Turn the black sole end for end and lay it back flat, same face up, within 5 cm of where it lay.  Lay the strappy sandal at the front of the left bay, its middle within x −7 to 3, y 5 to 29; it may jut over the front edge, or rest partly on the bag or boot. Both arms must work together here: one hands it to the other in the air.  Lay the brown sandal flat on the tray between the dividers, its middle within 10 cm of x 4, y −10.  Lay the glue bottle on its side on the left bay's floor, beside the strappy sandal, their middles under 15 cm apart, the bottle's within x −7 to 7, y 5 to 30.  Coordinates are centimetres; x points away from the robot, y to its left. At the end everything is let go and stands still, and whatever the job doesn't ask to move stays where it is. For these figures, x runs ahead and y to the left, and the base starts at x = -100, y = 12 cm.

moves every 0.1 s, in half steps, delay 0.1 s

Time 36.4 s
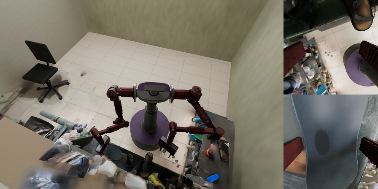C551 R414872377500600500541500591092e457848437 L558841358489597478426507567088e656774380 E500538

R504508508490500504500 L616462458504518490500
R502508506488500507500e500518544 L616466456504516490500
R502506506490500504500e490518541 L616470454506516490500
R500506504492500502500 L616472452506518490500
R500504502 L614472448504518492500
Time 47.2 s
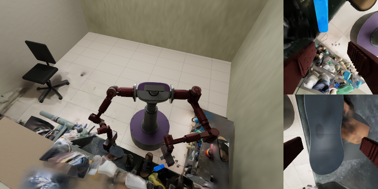C551 R430855376494598482459481411093e393843440 L555845348500600501466499594050e641770375 E500538

hold
hold
hold
hold
hold
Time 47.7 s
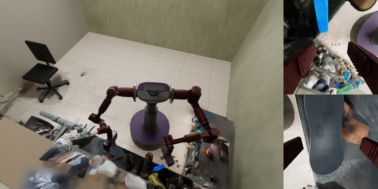C551 R430855376494598482459481411093e393843440 L555845348500600501466499594050e641770375 E500538

done
